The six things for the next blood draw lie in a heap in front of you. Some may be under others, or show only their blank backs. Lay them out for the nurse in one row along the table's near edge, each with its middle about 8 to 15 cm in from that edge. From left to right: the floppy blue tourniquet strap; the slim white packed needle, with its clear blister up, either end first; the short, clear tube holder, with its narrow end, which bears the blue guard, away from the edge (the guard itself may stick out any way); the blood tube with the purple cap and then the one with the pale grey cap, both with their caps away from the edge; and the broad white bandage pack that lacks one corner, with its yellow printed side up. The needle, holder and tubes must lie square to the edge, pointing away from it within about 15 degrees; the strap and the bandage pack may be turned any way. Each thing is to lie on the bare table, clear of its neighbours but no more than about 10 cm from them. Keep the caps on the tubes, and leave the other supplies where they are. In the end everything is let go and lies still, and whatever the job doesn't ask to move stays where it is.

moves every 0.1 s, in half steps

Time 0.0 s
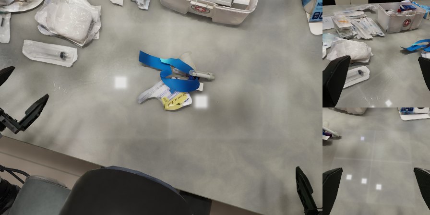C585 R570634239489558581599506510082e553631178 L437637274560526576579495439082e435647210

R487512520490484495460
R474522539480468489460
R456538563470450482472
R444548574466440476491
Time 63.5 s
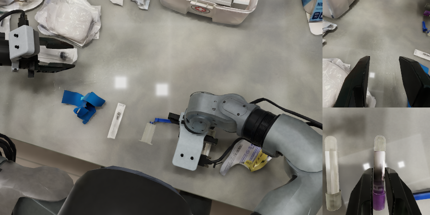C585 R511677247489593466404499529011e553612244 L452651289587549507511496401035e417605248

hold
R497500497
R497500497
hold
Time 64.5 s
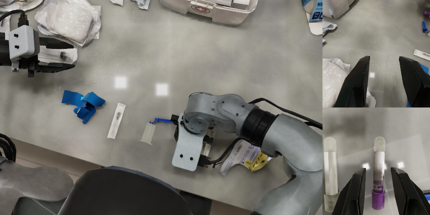C585 R511677246489593465404499528028e553612244 L452651289587549507511496401035e417605248

hold
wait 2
R501484504
R502470508500502500500
R510450514501512502500
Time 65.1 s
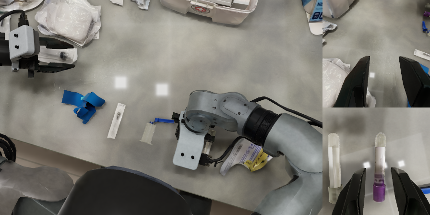C585 R512674248490594466404500528028e554610243 L452651289587549507511496401035e417605248

R516438520499522504500
R534434530500542506500
R541436536498556509500
R556444544498574509500
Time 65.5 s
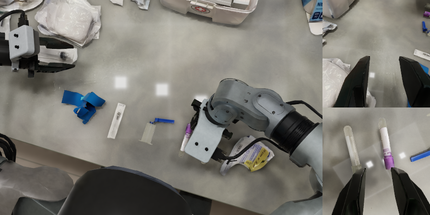C585 R519664253479593471415497552028e560603237 L452651289587549507511496401035e417605248

R567452552498584509500
R577458557498592509500
R577464557496594509500
R579468557496594507500
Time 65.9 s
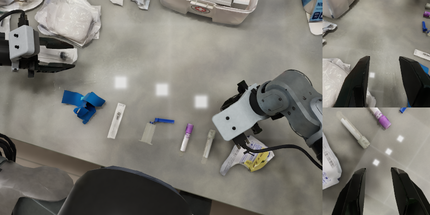C585 R533657262465592485453497588028e566599229 L452651289587549507511496401035e417605248

R579468557495590505500
R568472547495574505500e510500478
R557476538495560505500e506504486
R537480527499538504500
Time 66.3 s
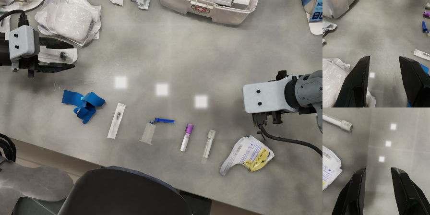C585 R544654269459591497492500600028e568599225 L452651289587549507511496401035e417605248

R524482520501524502500
R511490509501512502500
R506492507502508501500
R504492505502506501500
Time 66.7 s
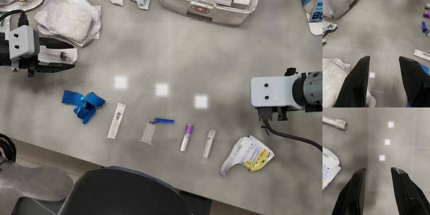C585 R546653270459591499499500600028e568598225 L452651289587549507511496401035e417605248

R504494505
R502494506
R504494505
R501496504
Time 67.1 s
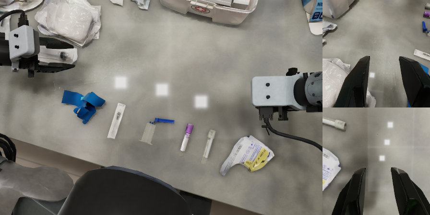C585 R546653271459591500500500600028e568598225 L452651289587549507511496401035e417605248

hold
hold
hold
hold
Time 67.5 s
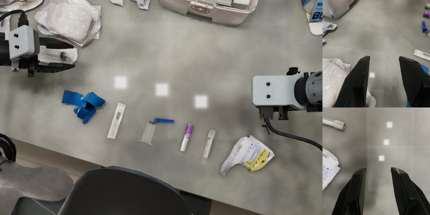C585 R546653271459591501501499600028e568598225 L452651289587549507511496401035e417605248

hold
hold
hold
hold
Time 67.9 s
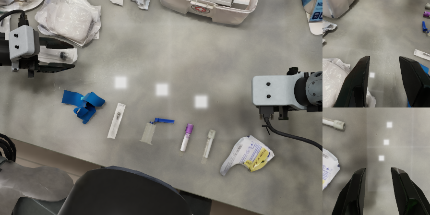C585 R546653271459591501501499600028e568598225 L452651289587549507511496401035e417605248

hold
hold
hold
hold
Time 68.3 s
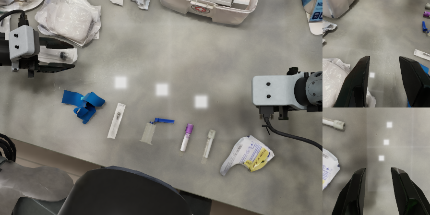C585 R546653271459591501501499600028e568598225 L452651289587549507511496401035e417605248

done
